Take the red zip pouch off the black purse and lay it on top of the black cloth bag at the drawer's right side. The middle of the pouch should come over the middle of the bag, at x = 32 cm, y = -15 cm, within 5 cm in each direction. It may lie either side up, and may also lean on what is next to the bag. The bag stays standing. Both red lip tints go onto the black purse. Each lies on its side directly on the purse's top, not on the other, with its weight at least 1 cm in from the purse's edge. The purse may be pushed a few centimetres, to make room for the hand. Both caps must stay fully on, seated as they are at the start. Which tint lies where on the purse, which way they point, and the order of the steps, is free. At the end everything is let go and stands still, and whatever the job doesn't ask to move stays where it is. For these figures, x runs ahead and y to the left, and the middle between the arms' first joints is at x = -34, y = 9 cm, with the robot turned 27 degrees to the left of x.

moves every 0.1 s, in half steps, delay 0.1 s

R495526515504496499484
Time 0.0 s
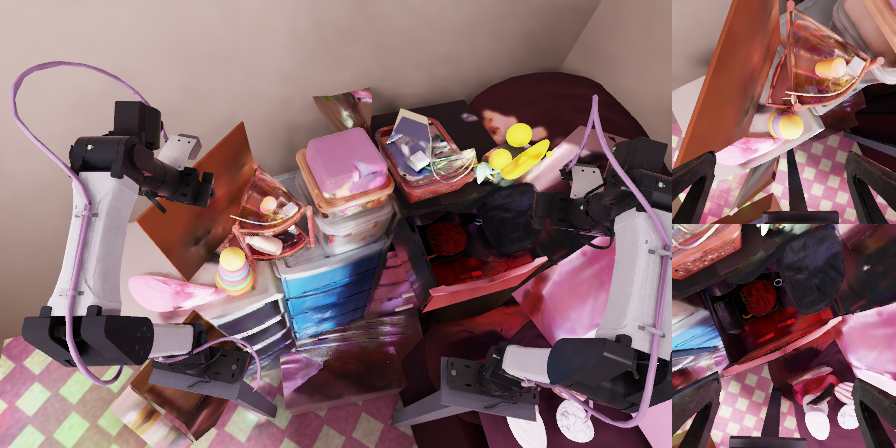C558 R615649347507590543598500482090 L425649360508588546598502479090

R490550532508490501484
R486568545510486500492
R489536541514488499500
R486528549520486498500
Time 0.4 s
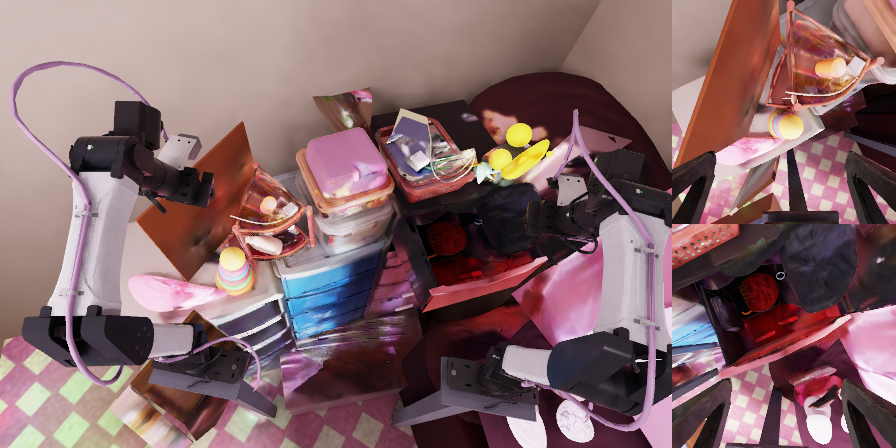C558 R614660349505591541599501485075 L425649360508588546598502479090

R486532555524484498500
R480552558522480500500
R484532548518484501500
R485526553520484500500
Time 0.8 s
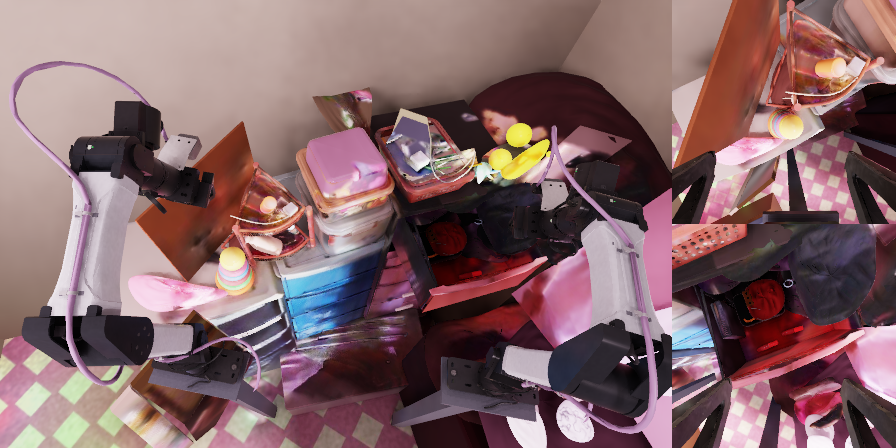C558 R613669354503589546600502490075 L425649360508588546598502479090

R482534560522482500500
R476560561520480500500
R482544548514484501500
R485536553518484501500
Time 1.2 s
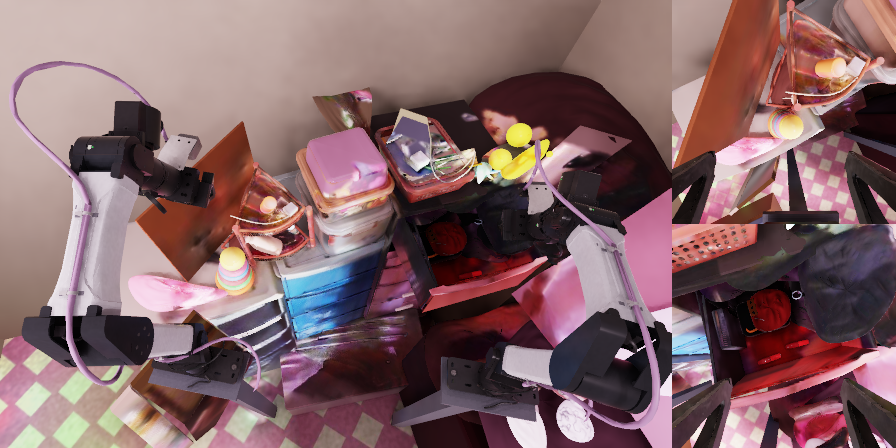C558 R611678360499586551600503497075 L425649360508588546598502479090

R485536562522482500500
R479556563520480500500
R480542548514482501500
R481536554518482501500
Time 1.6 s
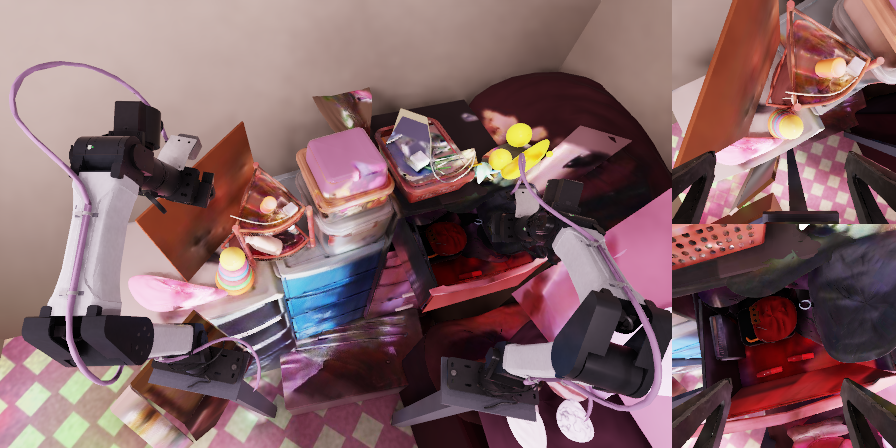C558 R609688366496583555600503503075 L425649360508588546598502479090

R482536560522482500500
R477556563520480500500
R480542546516484501500
R480536548518484501500
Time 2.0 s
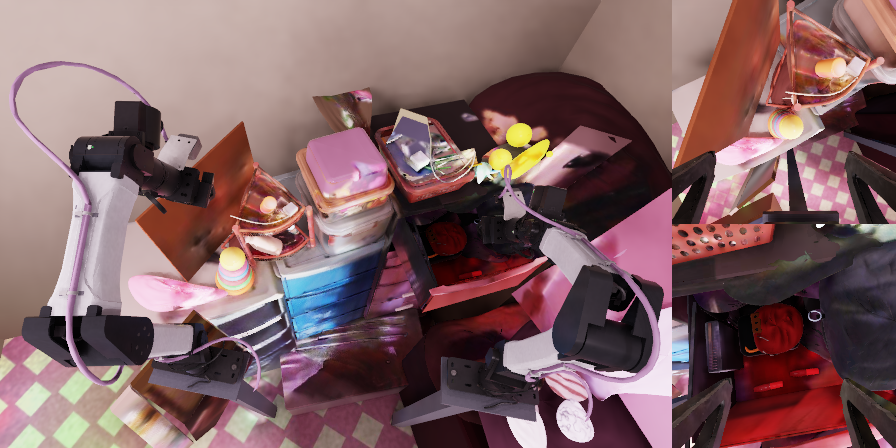C558 R608695372492581558600503508075 L425649360508588546598502479090

R481534554520484500500
R478556561518480501500
R480544544514484501500
R481542542514486501500
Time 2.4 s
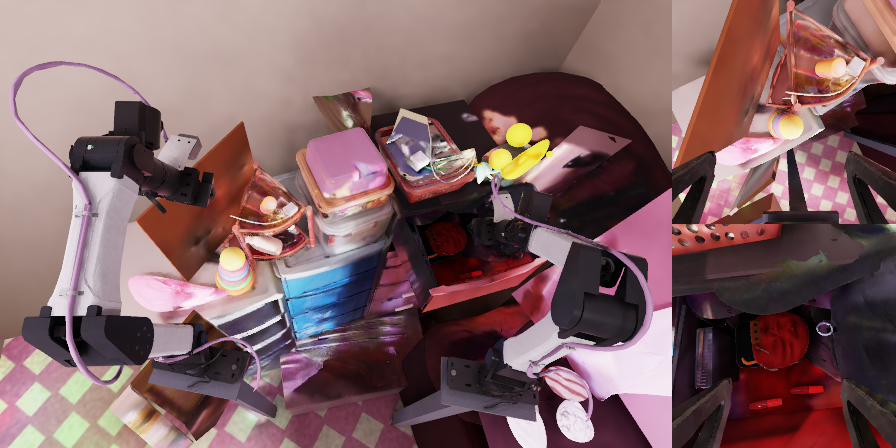C558 R606707378488578561599503515075 L425649360508588546598502479090

R480540546518486501500
R479560551516486501500
R480548534512488500500
R482546534512490500500
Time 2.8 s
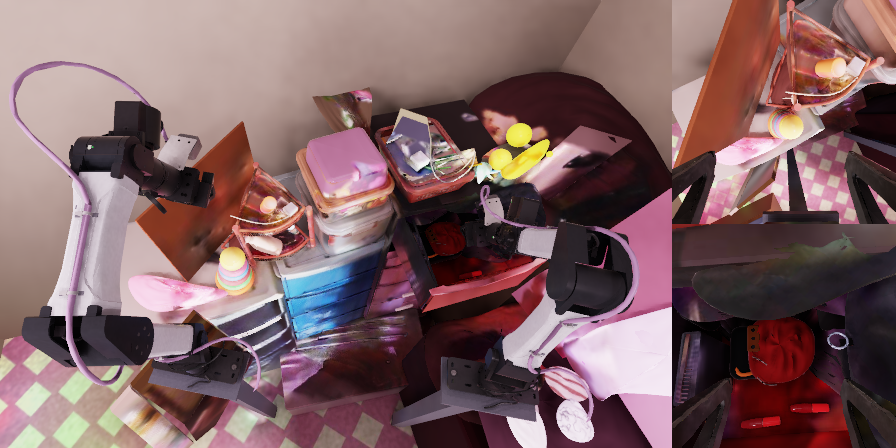C558 R604717383485576563598503519075 L425649360508588546598502479090

R485544539514490499500
R483564544510492500500
R486548533508492501500
R487536539510494500500
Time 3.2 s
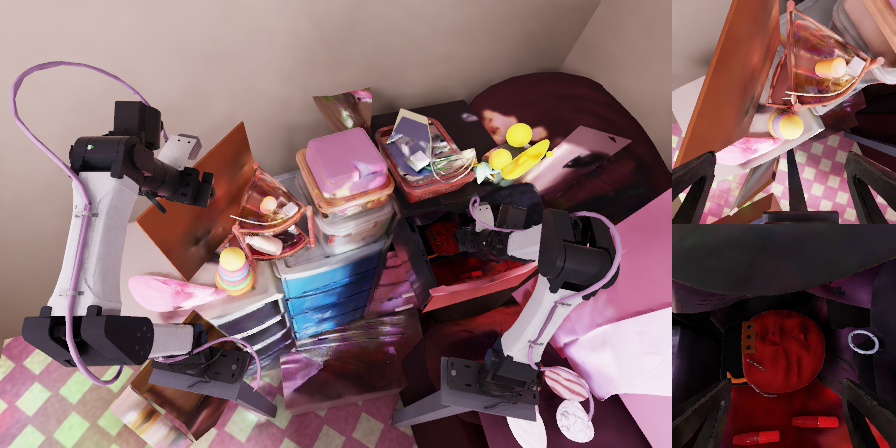C558 R603728385484576563598503521075 L425649360508588546598502479090

R490524546514496499500
R490532545514496499500
R488538535510496500500
R492524526508498501500
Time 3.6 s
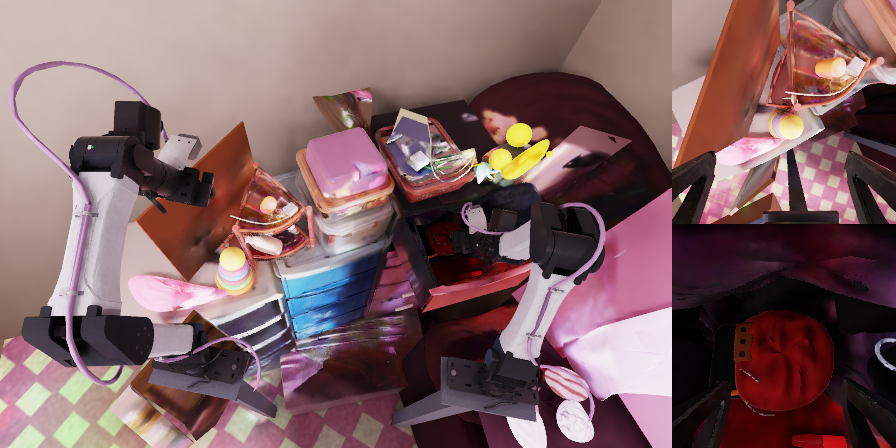C558 R602735389483575564597502523075 L425649360508588546598502479090

R493514530508498501500
R495510529508500501500
R493512528506500501500
R493518519
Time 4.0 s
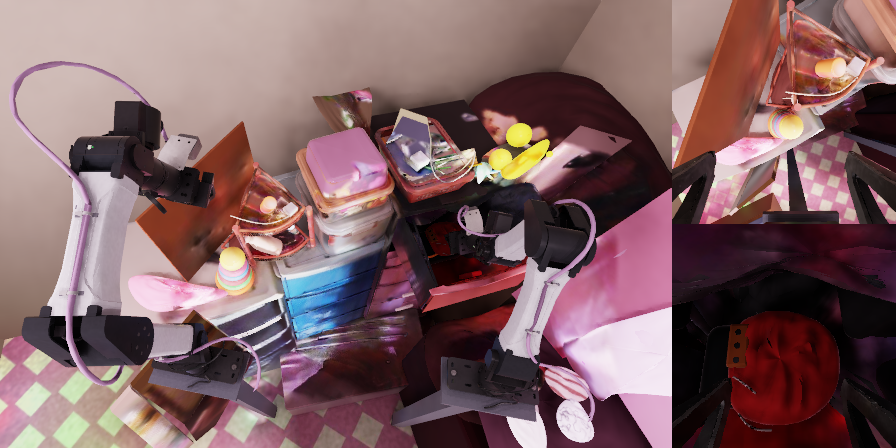C558 R601739391483574566597502523075 L425649360508588546598502479090

R493516518
R495516517
R493516518
R495512515
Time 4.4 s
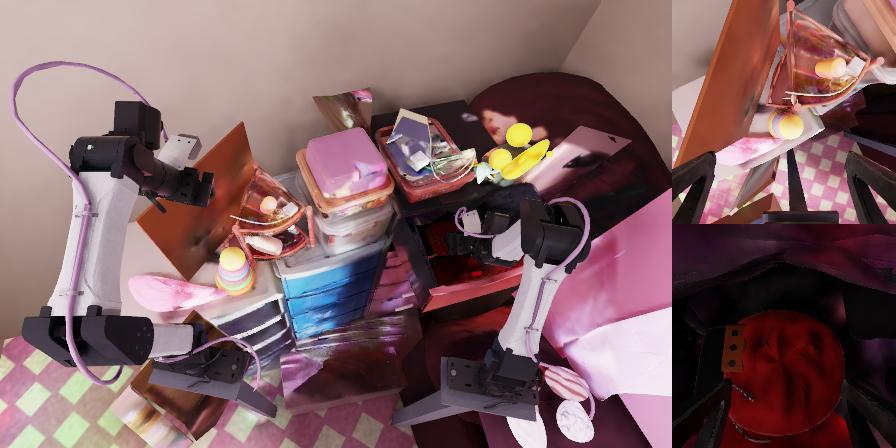C558 R601742392483573566597502523075 L425649360508588546598502479090

R494508513
R496502513
R496502513
R496502511
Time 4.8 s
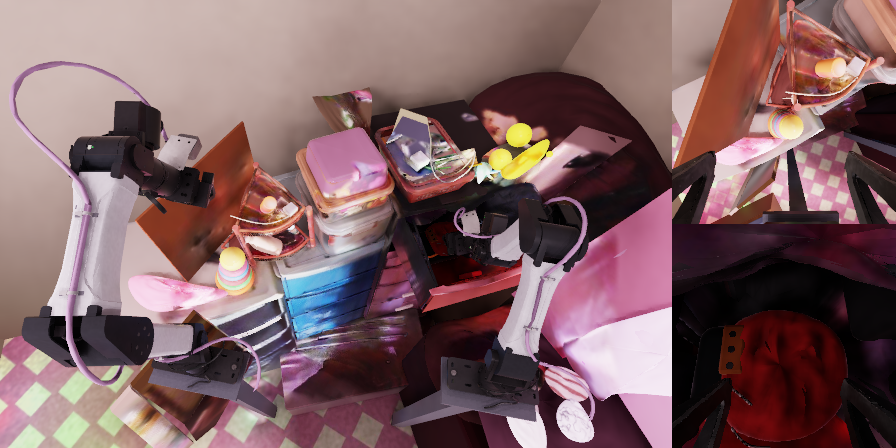C558 R601742393483573566597501523075 L425649360508588546598502479090

R496504509
R496504509
R496504509
R496504509
R496504509
R495504507
R495504507
R495504507
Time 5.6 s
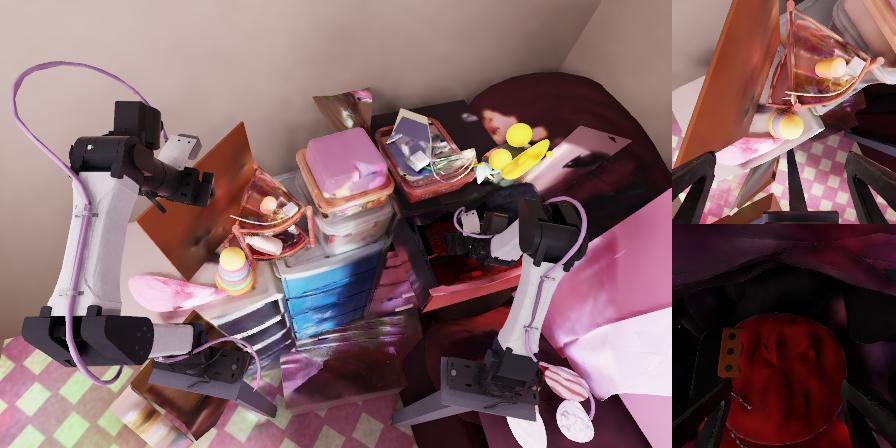C558 R601742393483573566597501523075 L425649360508588546598502479090

R495502507
R495502507
R497502505
R497502505
R497502505
R497502505
R497502505
R497502505
R497502505
R498502502
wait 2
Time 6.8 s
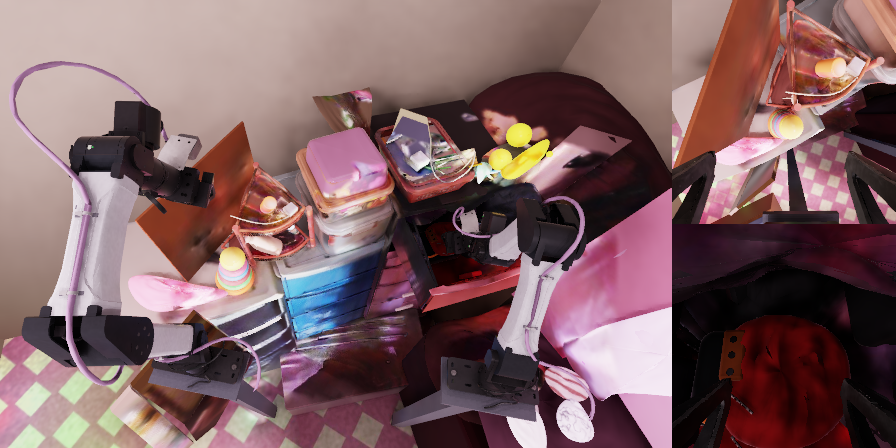C558 R600743394483573567597502523075 L425649360508588546598502479090

hold
R500506502
R499512504
R497512507
R495514507
R496512509
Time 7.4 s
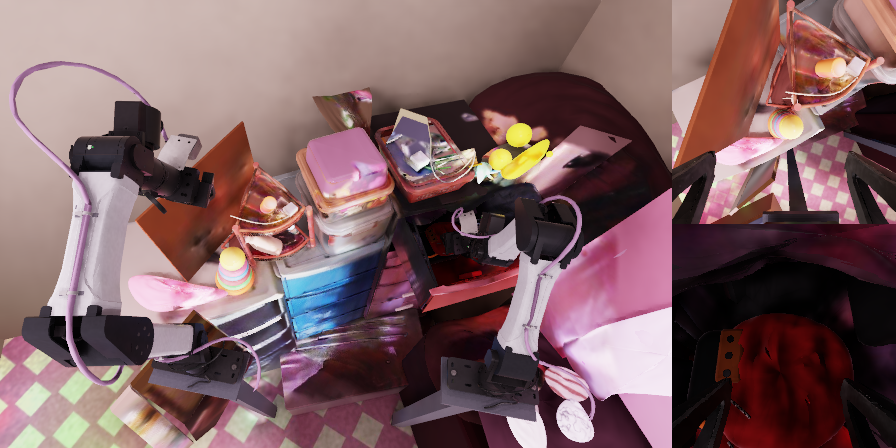C558 R600745394483573566597502523075 L425649360508588546598502479090

R497510509500502500500
R499512506
R499514504
R499514504
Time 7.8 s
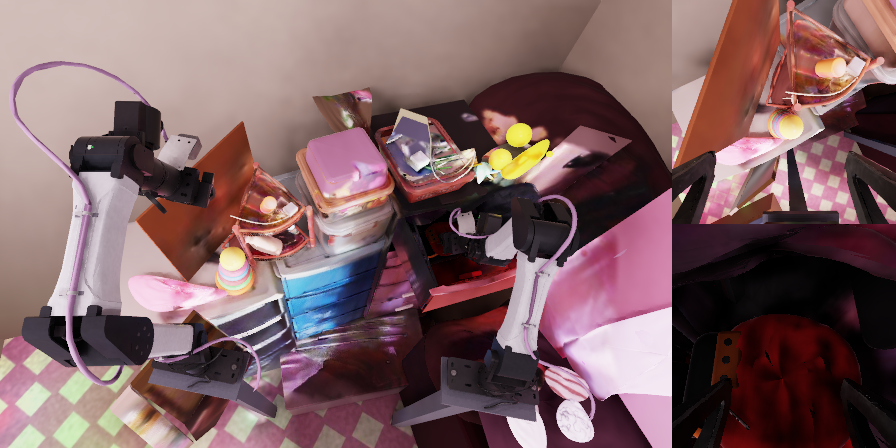C558 R599747396483573566597502523075 L425649360508588546598502479090

R498516502
R498514502
R501512504
R500512502
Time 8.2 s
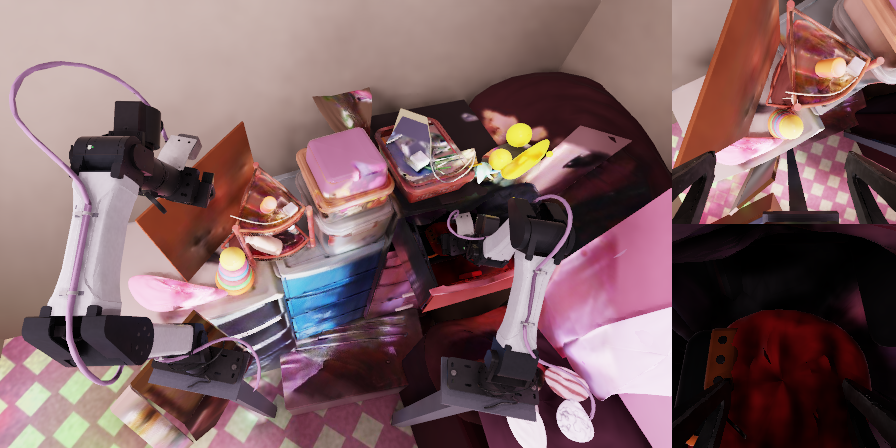C558 R599749396483573566597502522075 L425649360508588546598502479090

R500516502
R500518498
R500500500
R500500500500500500500
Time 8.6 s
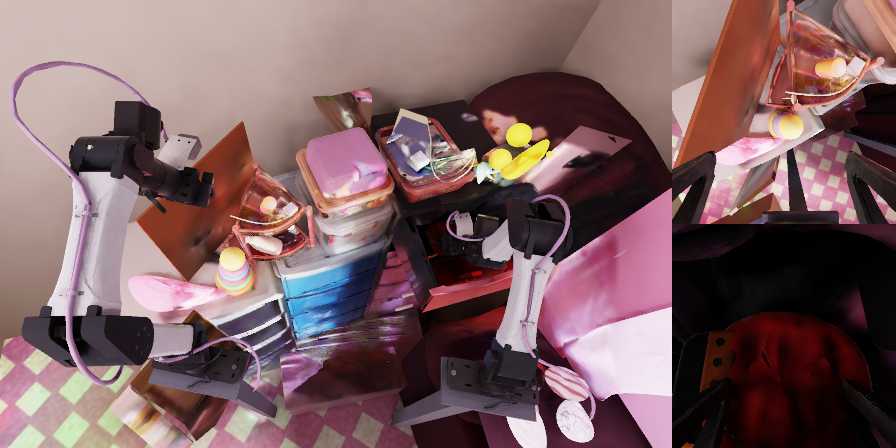C558 R599750397483572568597502522075 L425649360508588546598502479090

hold
hold
R500500498500500500461
R500502498498500500461
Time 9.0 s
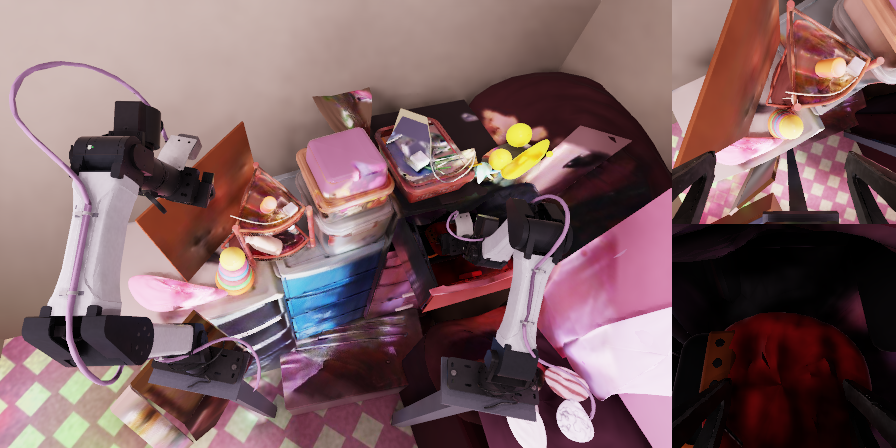C558 R599750397483571568597501522066 L425649360508588546598502479090

R499506494496500501479
R501506494496500501492
R501504494496500501492
R501506494496500501492
